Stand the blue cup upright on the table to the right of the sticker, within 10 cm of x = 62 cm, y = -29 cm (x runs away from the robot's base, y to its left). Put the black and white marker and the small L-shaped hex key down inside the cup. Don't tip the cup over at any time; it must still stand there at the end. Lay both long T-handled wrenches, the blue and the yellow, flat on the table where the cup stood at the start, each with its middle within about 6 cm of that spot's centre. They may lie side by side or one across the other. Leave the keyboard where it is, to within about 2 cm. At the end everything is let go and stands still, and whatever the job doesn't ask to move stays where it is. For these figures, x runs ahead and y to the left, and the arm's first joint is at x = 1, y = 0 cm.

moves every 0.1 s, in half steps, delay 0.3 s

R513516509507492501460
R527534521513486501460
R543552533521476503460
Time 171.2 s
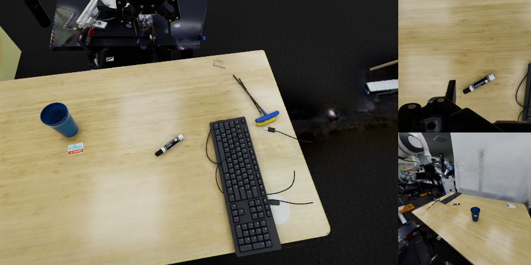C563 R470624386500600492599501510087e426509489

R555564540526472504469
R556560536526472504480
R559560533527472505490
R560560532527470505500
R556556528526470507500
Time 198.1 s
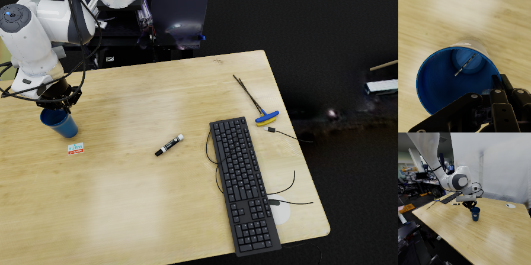C563 R393678359489599495590512543005e412530442

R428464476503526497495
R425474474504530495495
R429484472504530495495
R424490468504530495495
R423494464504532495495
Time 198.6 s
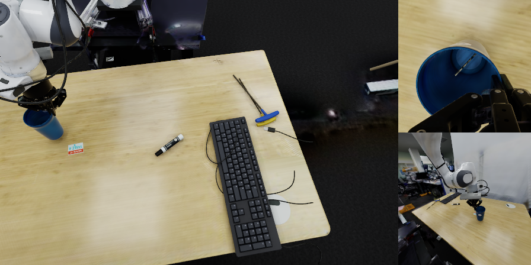C563 R382673355488599494594514531005e409531442

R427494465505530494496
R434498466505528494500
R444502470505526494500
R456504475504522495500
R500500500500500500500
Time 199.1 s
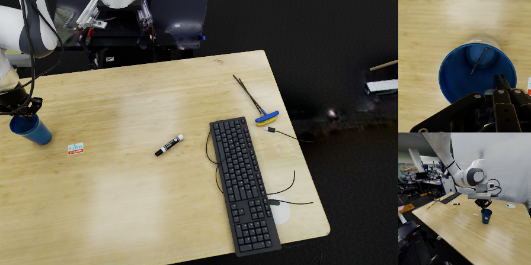C563 R365673348486599497598514512000e405536438

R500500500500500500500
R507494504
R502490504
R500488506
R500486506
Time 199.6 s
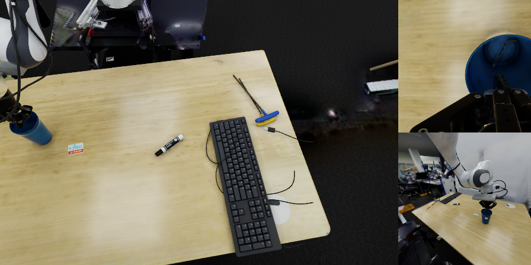C563 R362675346486599497599514508000e403539435

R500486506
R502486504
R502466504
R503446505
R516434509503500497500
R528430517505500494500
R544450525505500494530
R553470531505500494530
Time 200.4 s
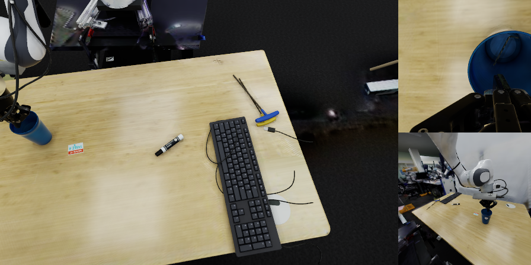C563 R361670345485599496599515508000e404538437

R556488533505500494528
R547496531505500494518
R540496527505502494508
R533492526504502495500
R531490525504502495500
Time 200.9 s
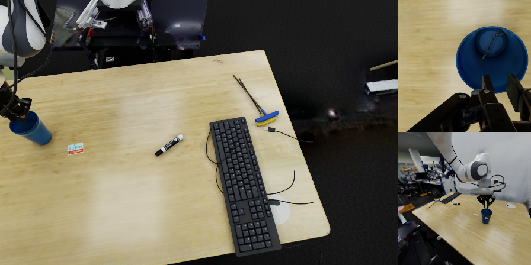C563 R368667346487599498599514509031e406534439

R531490525
R533490523
R533490523
R527490521
R521488518
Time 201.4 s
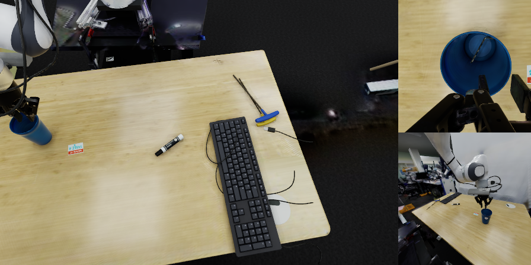C563 R371668347487599499599513508031e407534439

R515488519
R512488516
R512488516
R511488515
R511490515
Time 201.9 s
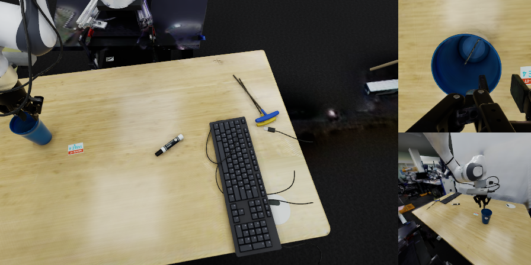C563 R373668348487599499599513508031e408533440

R508492512
R503496508
R502498504
hold
hold
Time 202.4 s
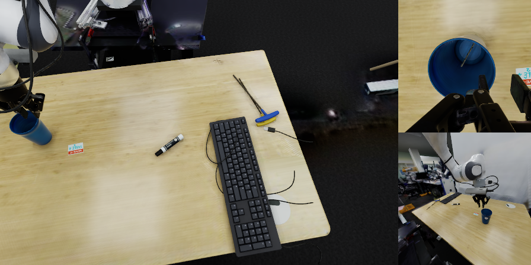C563 R374666350488599499599512508031e408532441

R497502497
R497502497
R498502496
R500502497
R501502496
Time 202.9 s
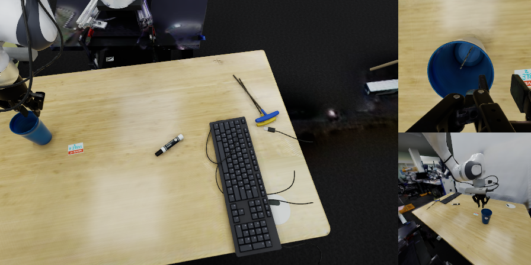C563 R374666350489599500599511508031e408532441

R500502497
R498502496
R498502496
R498520496
R495538496
R494552495
R491562492
R491562486
R490560484
R492542482
R495526482
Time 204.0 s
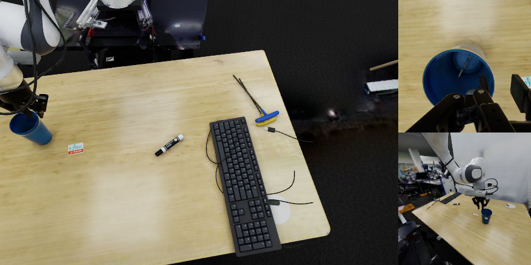C563 R374674352489599502599511508031e407534439

R495514482496500499469
R497508482496500499469
R498506485496500499472
R498508487497498500483
R498508493497498500493
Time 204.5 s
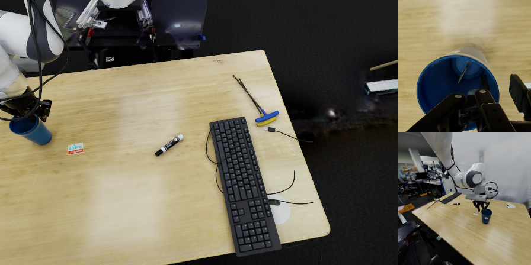C563 R373677351489599501599511508012e407537437

R498508496
R500508497
R500508500
R500508500
R499506502
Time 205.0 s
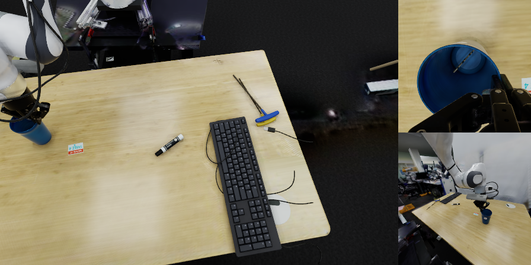C563 R373677350489599500599511508004e406537436

R499506502
R499506502
R497488500
R494468500500502500496
R470458489500516500496
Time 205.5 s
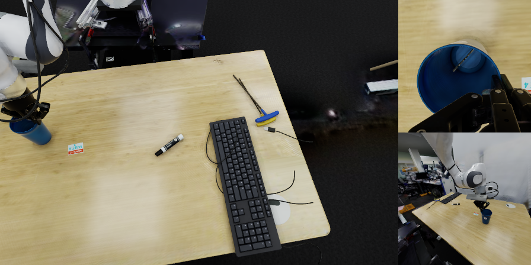C563 R373677349489599499599511508004e406537436

R446450479500530500496
R449452485503528500496
R445466484504532501496
R451482483504532501496
R454492483506532502496
R468494488507524501496
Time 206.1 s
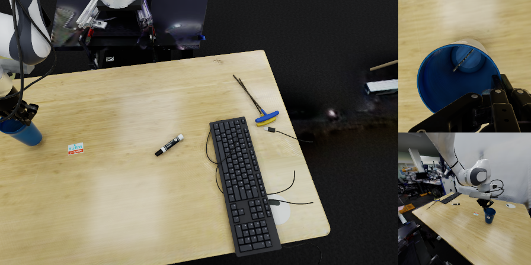C563 R366672346490599498599510497004e404538436

R475500492507518501496
R484502494504514501496
R486502498504514501496
R487502499504512501496
R490500502504510501496
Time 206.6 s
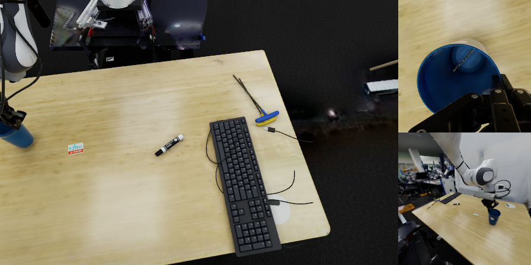C563 R360675343490599500598510485004e403542433

R493498502504508501496
R495502503504508501496
R495506506504506501496
R495506506504506501496
R495506506504506501496
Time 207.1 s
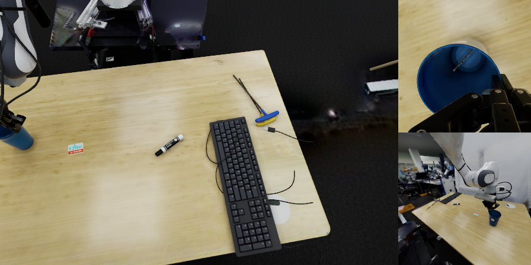C563 R359677342490599501598510483005e402545432

R495506506504506501524
R496506507504506501524
R496506507504506501523
R496498505503506503513
R496486502
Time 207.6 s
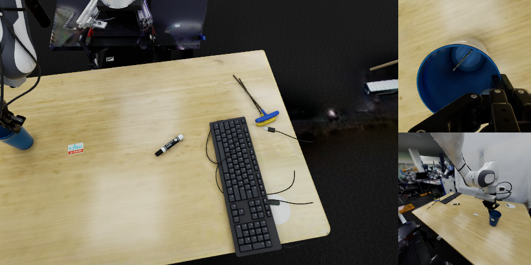C563 R358678342490600501598510482015e402545431

R497482500
R500484503
R503488508
R505490510
R503492508
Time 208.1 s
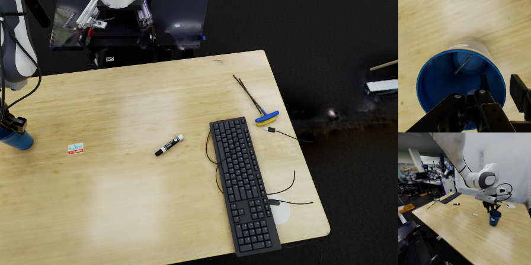C563 R357679342490599502597510479029e402546430

R502492507
R501494508
R501498508
R501500508
R500502506
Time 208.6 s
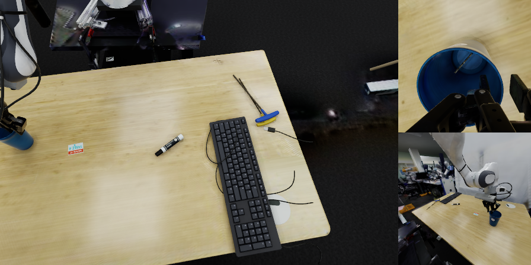C563 R358678342489599503597511480029e402546431

hold
hold
hold
hold
hold
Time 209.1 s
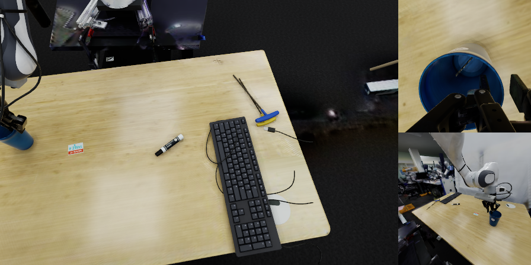C563 R358678343489599503597511480029e402545431

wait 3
R501476496
R503452497
R510426498
R516408503
R546424508510506495515
R574446509514512493515
R571474507514510493513
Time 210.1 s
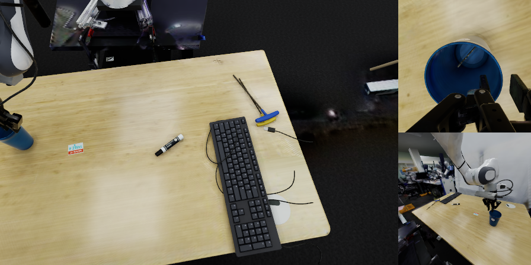C563 R358668341489599501597511480030e404542433

R581500502514512493500
R584514499517514493500
R589520496518516492500
R596524488516518490500
R597530481515518489500
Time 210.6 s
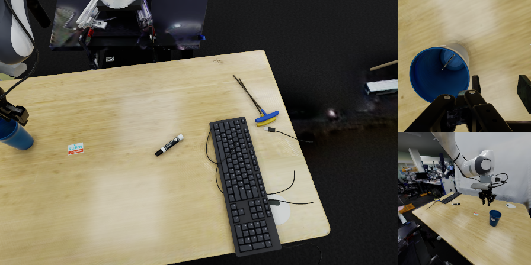C563 R371663343491599509596511474044e408538436

R598534479516518488500
R598536479516518488500
R599536478516520488500
R601536476516520485500
R603536476516520485500
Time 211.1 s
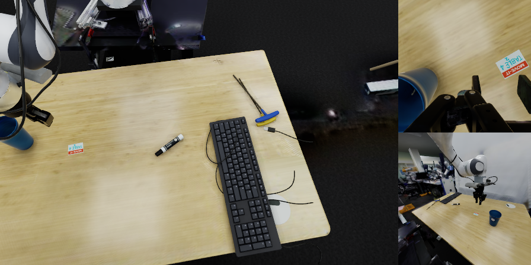C563 R390666344497598519593510464044e412541432

R603536476516520485500
R603536476516520485500
R605534478516518485500
R605534478515518483500
R605534478515520483500
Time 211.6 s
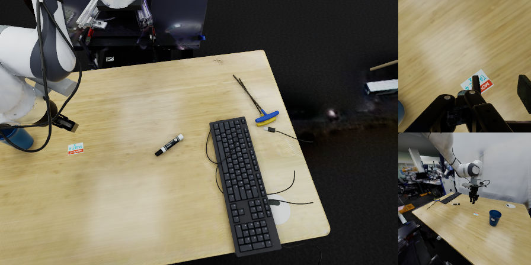C563 R406670343505596526589508455044e415546429

R606534479515520483500
R606534479515520483500
R609534479515520483500
R609536479516520482500
R609536479514520481500
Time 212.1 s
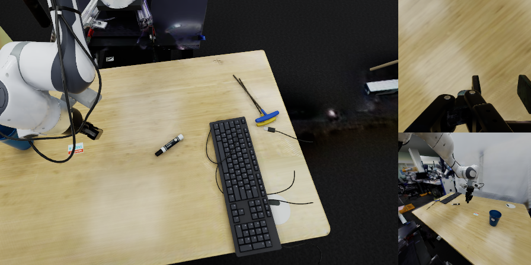C563 R424675341514593533584506446044e418553425

R606536479514520481500
R605538480514520481500
R605538480514520481500
R608540480514520481500
R602542481512520481500
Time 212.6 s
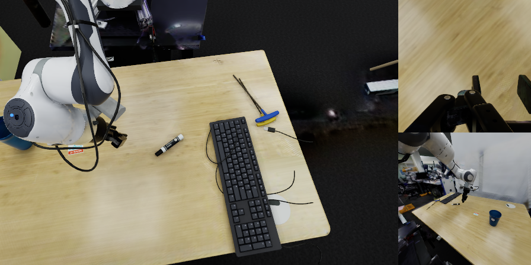C563 R444680340526589537577504436044e421563421

R594540481512518481500
R578536484510516482500
R567530484509514484500
R556524485508510485500
R547520486506510487500
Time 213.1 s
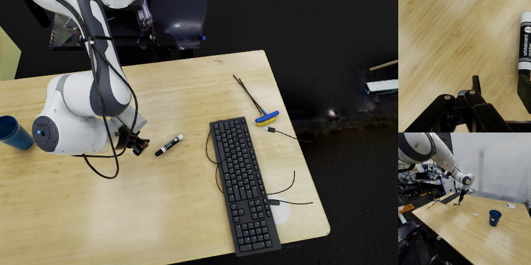C563 R458686339536585539571503429044e423571418

R540516487506508487500
R536516489505508488500
R535514491505506488500
R535514491506506490500
R535514491506506490500
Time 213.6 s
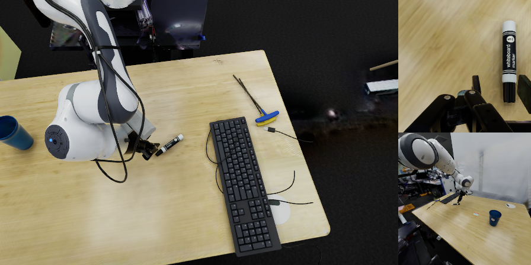C563 R464689338541583539567502426044e424576417

R532514491505506488500
R528512493504504490500
R521508494504504490500
R519506493502504491500
R517504493502504491500
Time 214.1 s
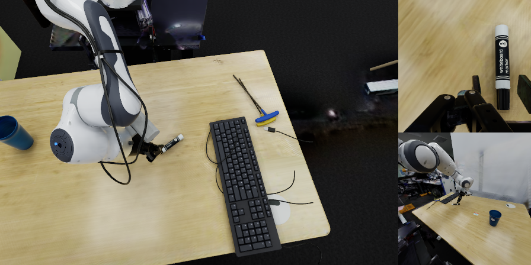C563 R468691338543582539566502425044e424579417

R517504493504504493500
R517504493504504493500
R514504493502502494500
R508504494
R504502495
hold
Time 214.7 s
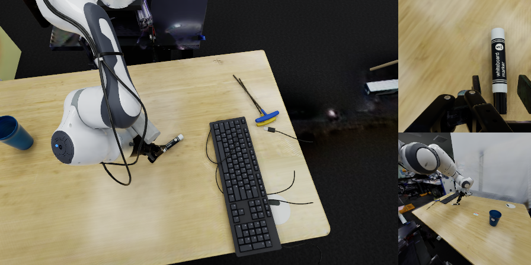C563 R469691337545580539565501424044e424581416

hold
hold
hold
hold
hold
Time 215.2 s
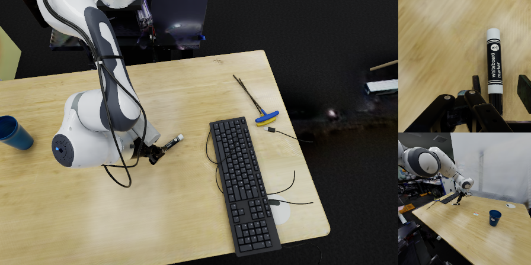C563 R470692337546580539565500424044e425584416

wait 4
R503516505500500500494
R509530508500502500494
R512542508500502500495
R514548505
R513546498
R509540492
R506528487
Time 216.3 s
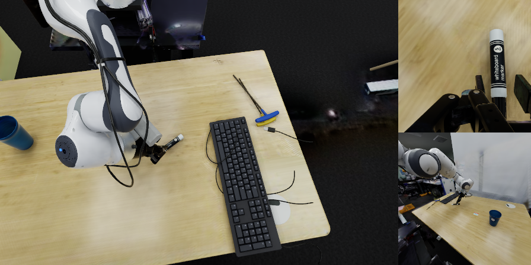C563 R471695339546579541565502424038e425585416

R505516483
R505510483496502499462
R505506483496502499462
R505506486496502499465
R505508488496502499475
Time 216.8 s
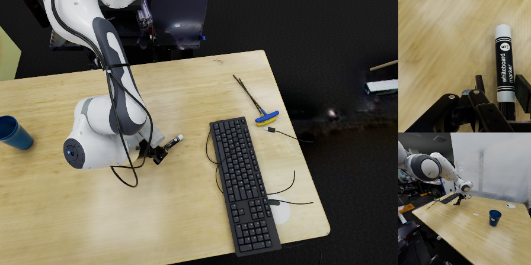C563 R471699340546579541565502424036e426588416

R504508490497502500483
R504508493497502500483
R502508494497502500483
R501508496
R501508498
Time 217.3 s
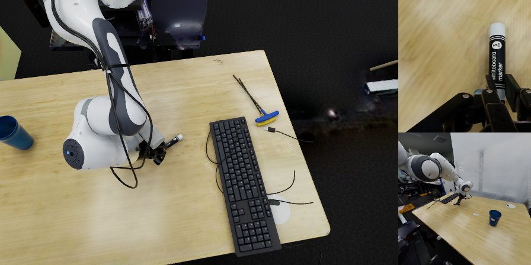C563 R472699338546579540564501423017e426589416

R500508500
R500508500
R497482500
R496458502
R468428504495504509490
R438400510490506515490
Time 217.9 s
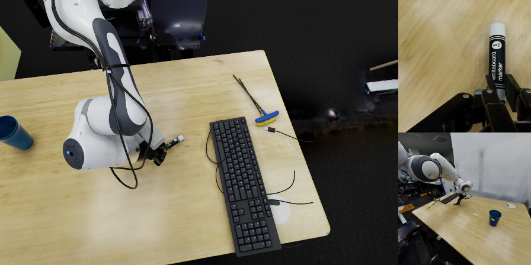C563 R472699338547580539564500423017e426587416

R411392520490506520490
R393394534490506523490
R391408545492506525490
R389422554490506526490
R389432557489504528490
